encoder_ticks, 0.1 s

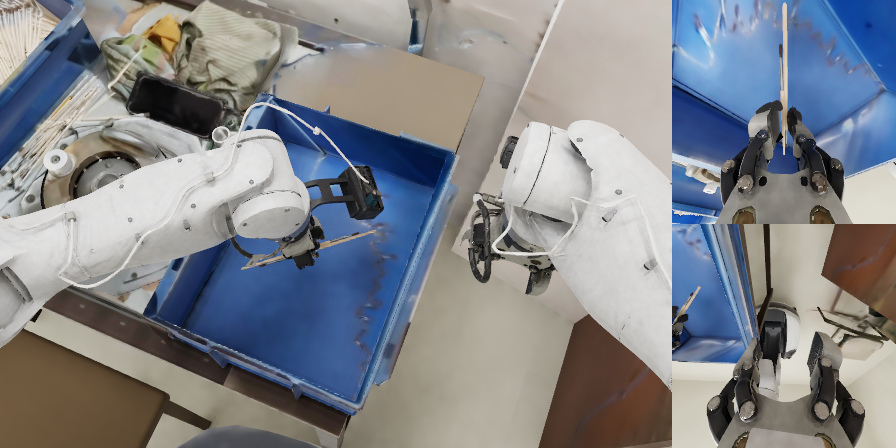R joints 34 -79 -42 -70 52 37 65, 491 -99 227, 1 0 -100, 7 -100 0, 67. L joints -156 53 157 -91 24 -3 -80, 454 154 115, 12 -14 -98, -76 -65 0, 7. Camera 180 -4 996, 34 14 -93, 38 -92 0
2434,1150,1574,1255,2645,2467,2788,67,271,2648,3836,1017,2320,2014,1138,7

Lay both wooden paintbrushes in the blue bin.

2434,1150,1574,1255,2645,2467,2788,68,301,2661,3856,1053,2348,2003,1182,0
